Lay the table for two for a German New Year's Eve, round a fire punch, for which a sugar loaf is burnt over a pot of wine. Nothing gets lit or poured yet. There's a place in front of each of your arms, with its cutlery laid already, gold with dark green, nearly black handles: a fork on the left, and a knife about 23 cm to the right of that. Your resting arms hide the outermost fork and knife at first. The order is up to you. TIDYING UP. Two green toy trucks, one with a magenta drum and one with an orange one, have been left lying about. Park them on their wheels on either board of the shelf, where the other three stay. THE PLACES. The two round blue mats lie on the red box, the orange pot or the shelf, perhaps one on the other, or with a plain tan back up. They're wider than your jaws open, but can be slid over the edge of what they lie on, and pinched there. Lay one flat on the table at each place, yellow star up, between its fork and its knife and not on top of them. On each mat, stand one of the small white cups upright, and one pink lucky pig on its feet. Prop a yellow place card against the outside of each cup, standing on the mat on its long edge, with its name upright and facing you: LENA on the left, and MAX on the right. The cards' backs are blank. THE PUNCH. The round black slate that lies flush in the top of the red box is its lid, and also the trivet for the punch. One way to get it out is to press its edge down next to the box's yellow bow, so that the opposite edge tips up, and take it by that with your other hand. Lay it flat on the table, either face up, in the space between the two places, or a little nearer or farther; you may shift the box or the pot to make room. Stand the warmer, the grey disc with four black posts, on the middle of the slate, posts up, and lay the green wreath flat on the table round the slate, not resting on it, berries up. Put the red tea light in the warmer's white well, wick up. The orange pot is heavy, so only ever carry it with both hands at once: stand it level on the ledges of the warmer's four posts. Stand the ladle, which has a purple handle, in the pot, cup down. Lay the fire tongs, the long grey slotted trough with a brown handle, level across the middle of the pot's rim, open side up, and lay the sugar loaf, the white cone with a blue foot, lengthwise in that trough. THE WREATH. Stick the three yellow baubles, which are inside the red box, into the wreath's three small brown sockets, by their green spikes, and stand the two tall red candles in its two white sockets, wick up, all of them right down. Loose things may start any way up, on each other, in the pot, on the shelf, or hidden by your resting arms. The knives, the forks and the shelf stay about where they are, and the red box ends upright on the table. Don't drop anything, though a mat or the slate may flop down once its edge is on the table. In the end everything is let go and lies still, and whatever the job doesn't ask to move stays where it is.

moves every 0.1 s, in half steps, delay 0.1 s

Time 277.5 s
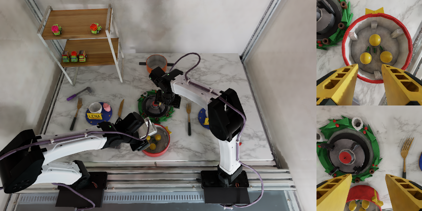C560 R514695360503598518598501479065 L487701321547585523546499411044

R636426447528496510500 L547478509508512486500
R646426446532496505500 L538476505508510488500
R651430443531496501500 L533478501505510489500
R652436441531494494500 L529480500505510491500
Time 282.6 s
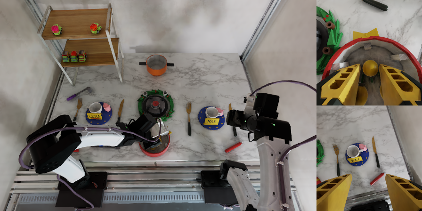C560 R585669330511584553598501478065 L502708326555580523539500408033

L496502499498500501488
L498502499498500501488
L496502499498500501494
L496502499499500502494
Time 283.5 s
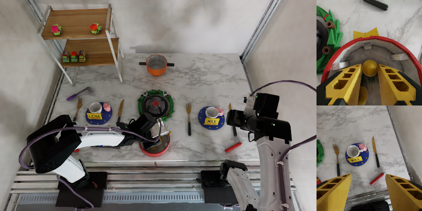C560 R585669330511584553598501478065 L501708325554581523539500408029

L502456501
L509462507504500495500
L509468507506500493500
L509470507507500491500
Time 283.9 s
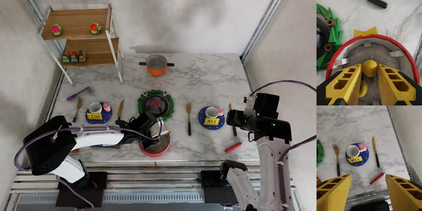C560 R585669330511584553598501478065 L500706325551584521539499408029

L510468507507500491500
L510468507507500491500
L510468507507500491500
L510470507507500491500
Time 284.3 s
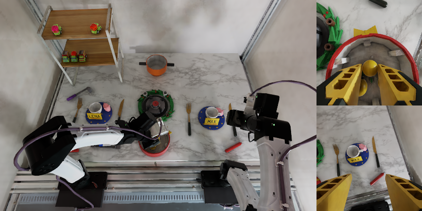C560 R585669330511584553598501478065 L500706325551584521539499408029

L509478507504500493500
L507488504
L503496503
L503498503
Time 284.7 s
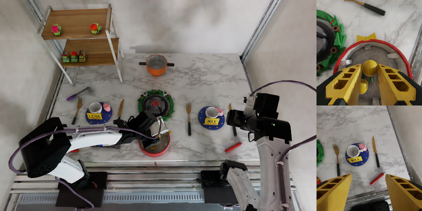C560 R585669330511584553598501478065 L501703325553582522539500408029

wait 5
R462488502497482512494 L499466504505504495500
R424478505493462523494 L495432509509508492500
R378458505493442538488 L494382513527522477500
R349442505495428548488 L491352516545536465500
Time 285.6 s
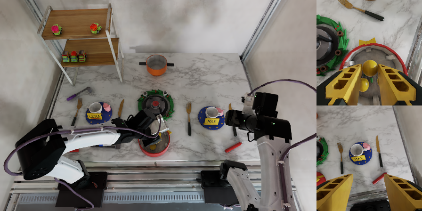C560 R580668331503585552599506485058 L502696327557578525538502408029

R334436500492422556490 L484342514565548460500
R327434493489418559495 L481346509580556460500
R324432491486418563500 L484370504584552468500
R323430487486418565500 L491384502584548474500
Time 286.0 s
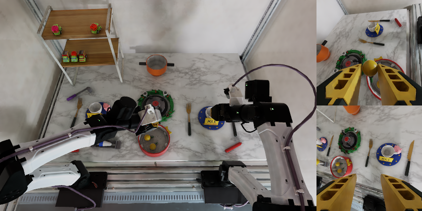C560 R557660334463583543593530521046 L499667332577553536526526407029

R325426486483422566500 L501420496568538482500
R328422484481424567500 L502448494551528488500
R335418486481430565500 L502482492531520494500
R343420489480434563500 L503500490518514497500
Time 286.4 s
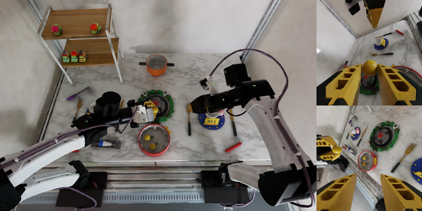C560 R531654335430570513567558547046 L498653333587532538517552416029

R368442488486450550500 L502508492511510499500
R390462485492466537500 L500512492506508500500
R422478482497480526500 L500512492504506499500
R441488487497490518500 L500512494502506499500
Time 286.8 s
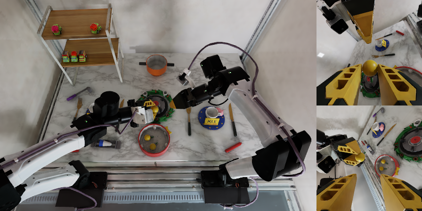C560 R511648333417555489540572556046 L498652333588530537515556418029

R464496494495494511500 L500510494
R478496496495496509500 L499502498
R485492496498496508500
R487494494496496507500
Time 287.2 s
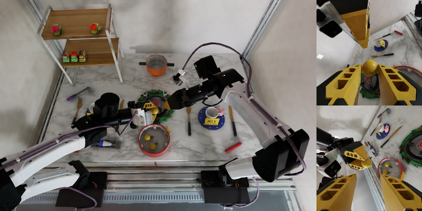C560 R508649333416553489539573556046 L498653332589530535513556418029

R488494492496496507500
R490496491496494507500
R492496491496494505500 L500504500
R493496494497496503500
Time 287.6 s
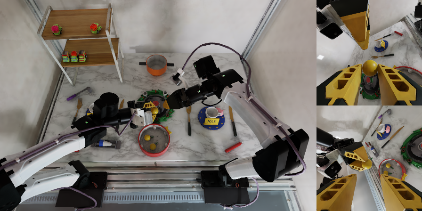C560 R507648333415551488537574556046 L498652332589529535513557419029

R497500497
hold
hold
hold
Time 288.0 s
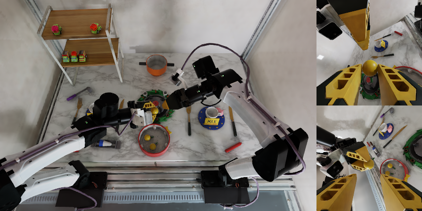C560 R506648333415550486535576555046 L498653332589529535513557419029

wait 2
R479512500
R456526500
R449532498
R453532503499504498500
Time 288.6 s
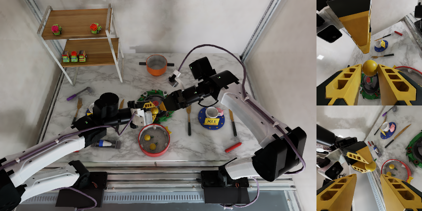C560 R502650331415549483533576556046 L498653332589529535513557419029

R465524513501506496500
R471520515503506497500
R482518513503506497500
R490516512503508497500
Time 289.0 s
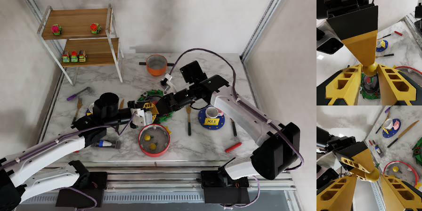C560 R496653329415549481532577555046 L498653332589529535513557419029

R496512513505508497500
R499510512505508497500
R499508510505506497500
R499506510505506495500
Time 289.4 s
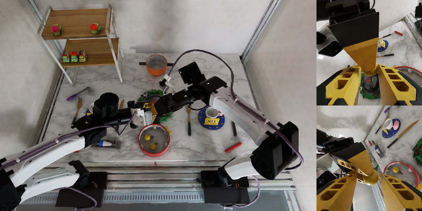C560 R495654330415549482533578554046 L498653332589529535514557419029

R500504508505504497500
R501502504
hold
hold
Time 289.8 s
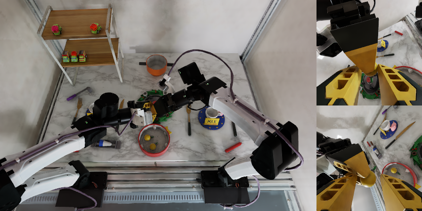C560 R495655331415550484535576555046 L498653332589529535514557419029

R502494499
R502494499
R501494498
R501494498
R501494498
R501494498
R501494498
R501496498
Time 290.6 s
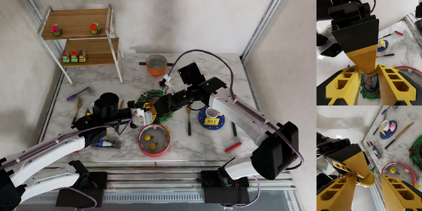C560 R495655331415550485535576555046 L498653332589529535514557419029

R500498500500500500494
R500498500500500500494
R500498500500500500488
R500498500500500500488
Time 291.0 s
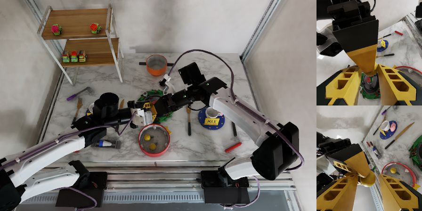C560 R495655331415550485535576555039 L498653332589529535514557419029

R500498500500500500488
R501500502500500500488
R501500502498500499488
R501500502498500499488
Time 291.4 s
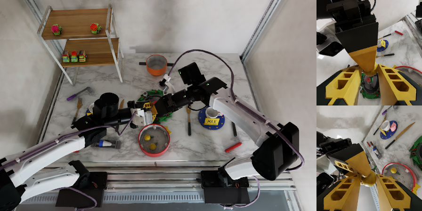C560 R495654331415550485535576555029 L498653332589529535514557419029

R500500500500500500494
R500500500500500500494
R500500500500500500494
R501500502500500500504
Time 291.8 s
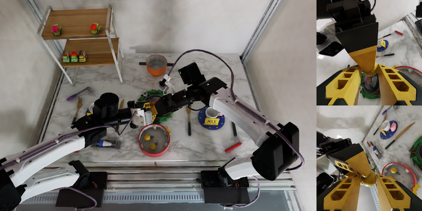C560 R495654331415550485535576555029 L498653332589529535514557419029

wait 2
L500500500500500500514
L501502498500500500513
L490504493497500503509
L478504490495500505500
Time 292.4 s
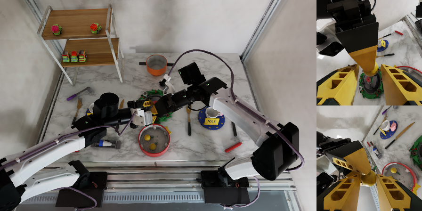C560 R495654331415550484535576555029 L498653332589529535514557419041

L471504485
L468500482499502502500
L468498481
L470500481
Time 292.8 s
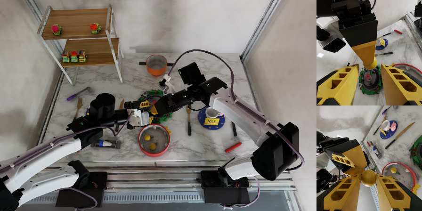C560 R495654331415550484535576555029 L494652331588531536514556418041

R500502500498500499500 L463494477
R499502502499502498500 L456492473499506502500
R487526523485518485500 L435496471493498504500
R474552547472532473500 L419502471484490506500
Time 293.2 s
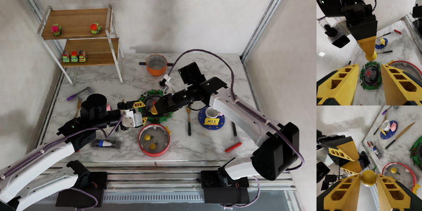C560 R495654331415551485535576555029 L488650330588530537516555418041

R464600575453556453500 L395524481462464508500
R456634587442572442500 L378544490443442509500
R456652596441584436500 L368556498429422507500
R459654601448592435500 L359560508424408505500
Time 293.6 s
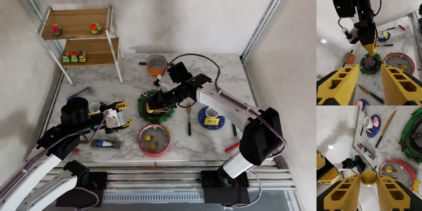C560 R490668339426566488561574526029 L472651328579537549532544416041

R465636592462584443500 L354550510429400501500
R473620580474574453500 L350542509434396498500
R487590552487552471500 L348540507439394495500
R495570534496532484500 L348536502441392494500
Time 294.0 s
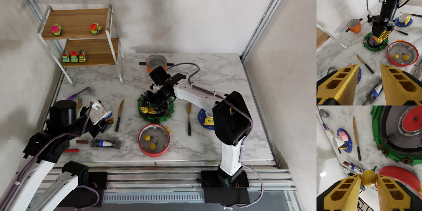C560 R484689350444583494583555487029 L450659331549558565570518431041

R501552519500520492500 L348532500448390493500
R504554509502512494500 L350534501450390494500
R506554502498510491500 L359532499456396494500
R506550500498508491500 L367526500462402495500
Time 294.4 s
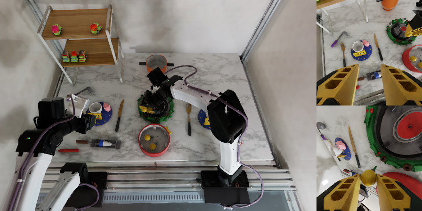C560 R483693353445584498582553480029 L426665333514574566597502477041

R506540502498506493500 L399514498474426497500
R506534500500506494500 L428504498484446499500
R507534498498506493500 L457494496493468502500
R507534498498506493500 L476488495497482503500
